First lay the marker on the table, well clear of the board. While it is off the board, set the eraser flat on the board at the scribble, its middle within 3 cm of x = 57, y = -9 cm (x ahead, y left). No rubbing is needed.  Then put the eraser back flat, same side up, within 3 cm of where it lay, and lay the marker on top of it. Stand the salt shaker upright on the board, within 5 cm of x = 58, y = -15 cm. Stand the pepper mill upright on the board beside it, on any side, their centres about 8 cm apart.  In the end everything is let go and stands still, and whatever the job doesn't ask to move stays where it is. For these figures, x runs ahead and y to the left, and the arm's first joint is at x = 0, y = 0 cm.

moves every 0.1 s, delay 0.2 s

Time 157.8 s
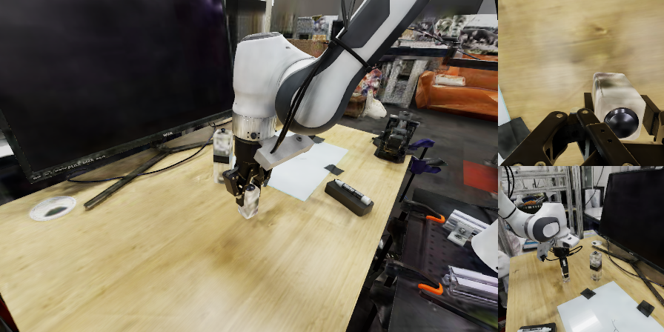C531 R502591368500600500426500433045e592451351

R502500500500500500462
R502500500500500500462
R502500500500500500462
hold
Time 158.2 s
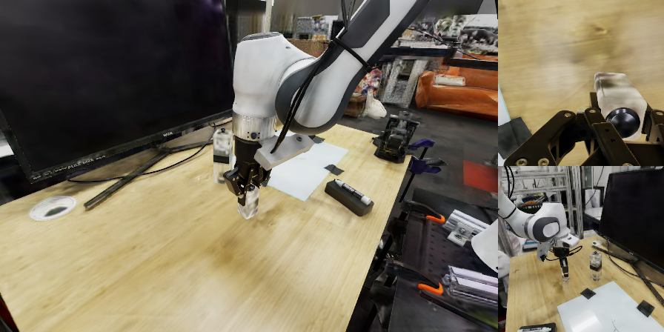C531 R502591368500600500426500433039e592451351

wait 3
R503486504
R504472508
R509466520
R515465530
R519468537
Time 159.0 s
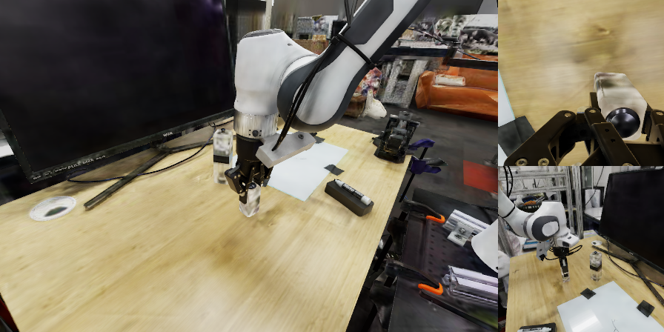C531 R503590368500600501425500433039e593450351

R516478528
R517485528497498500490
R517490529497498500490
R519491534497497500490
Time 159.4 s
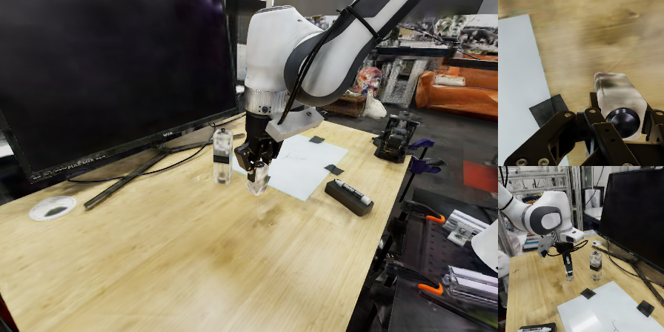C531 R508580379500600503424502435039e600446351

R514492528497497500490
R515493530497497500490
R515493531497498500490
R517494536497498501490
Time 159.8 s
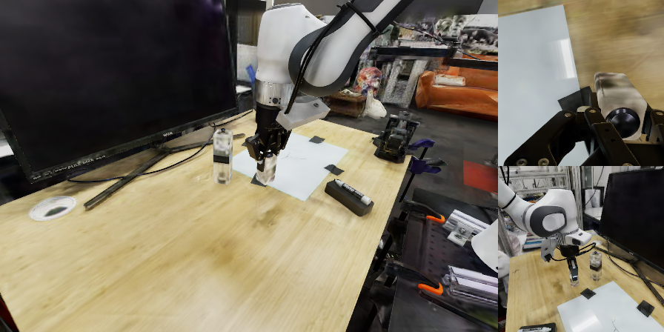C531 R514579389501600502424502435039e603444353

R513494529498498501490
R514495531498497501490
R514495532498497501490
R516495536497497501490
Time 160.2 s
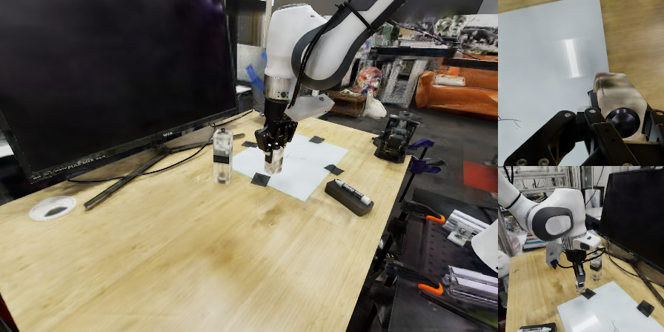C531 R520579399501600502424502435039e605444355

R512495529497498501490
R512495531497498501490
R512495533498497502490
R513495538498497502490
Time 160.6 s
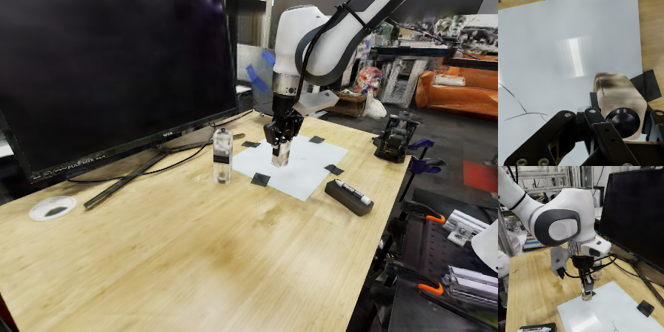C531 R526579409502600502424502435039e607444358

R509495532498497502490
R508496534498497502490
R507497537498497502490
R508498542498498502490
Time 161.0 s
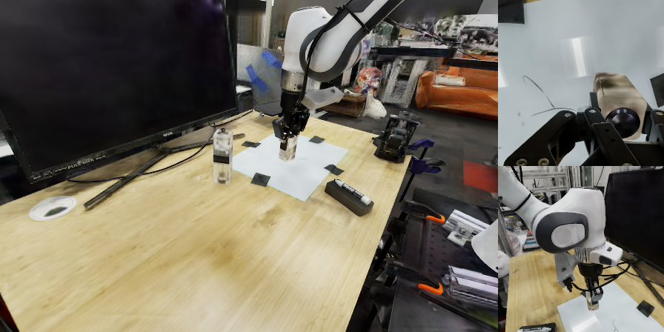C531 R533579419502600502424503435039e608444360

R505499535497498502490
R505503537497498501490
R505506539497497501490
R505508541497497501490
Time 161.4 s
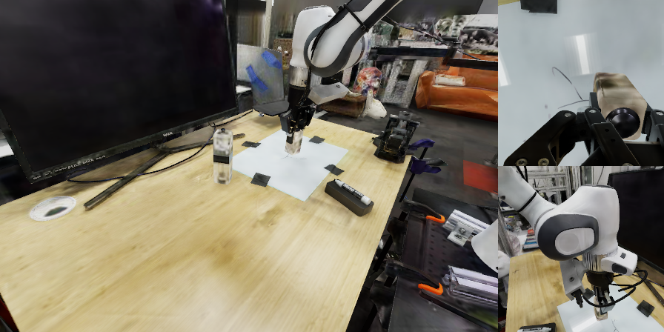C531 R539578429501600502424503435039e610444363

R506512542497497502490
R504514539497497502490
R501514534497497502490
R496512526498497502490
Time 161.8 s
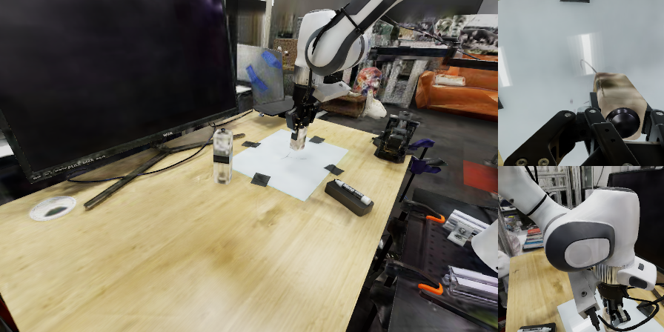C531 R544579437502600502424503435039e610446366

R492513520498498502490
R490514516498498502490
R490514514499498502490
R490514514499497503490
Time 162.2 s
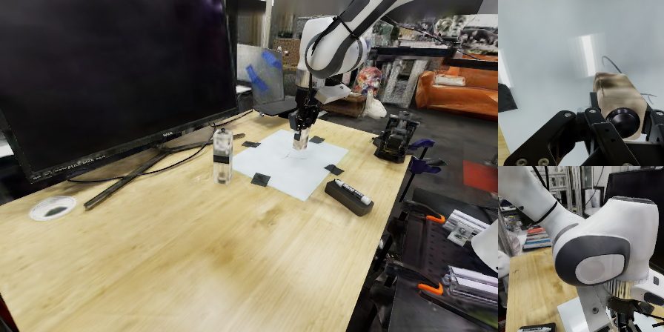C531 R548583444502600501424502435039e609448370

R490513514499497503490
R489512514499497503490
R489512513499498503490
R488512512500498503490
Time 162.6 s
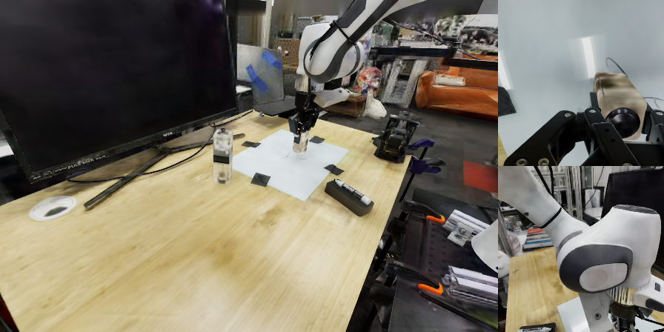C531 R548586445503600500424502435039e608450372

R488510511500498503490
R488508511500498503490
R488505510500498503490
R488503511500498503490
